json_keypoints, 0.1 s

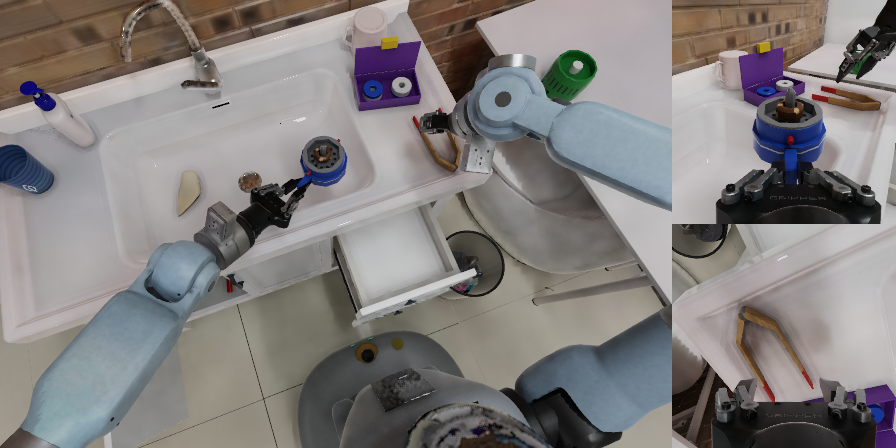R 525 -277 643, 41 -12 -90, 42 91 7, 69. L 511 25 639, 45 -78 -43, -86 -50 0, 14. Camera 201 73 1339, 28 -10 -95, -34 -94 0
{"right": {"points": [475.4, -262.5, 751.0, 506.5, -317.5, 639.6, 543.7, -236.4, 646.0]}, "left": {"points": [457.0, 119.1, 691.0, 496.8, 16.9, 639.4, 526.2, 34.0, 639.4]}}

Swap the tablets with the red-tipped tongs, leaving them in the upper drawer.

{"right": {"points": [472.0, -275.2, 744.1, 511.8, -327.5, 634.1, 535.5, -240.6, 638.3]}, "left": {"points": [457.2, 119.3, 690.8, 503.1, 20.6, 639.3, 520.4, 30.7, 639.3]}}
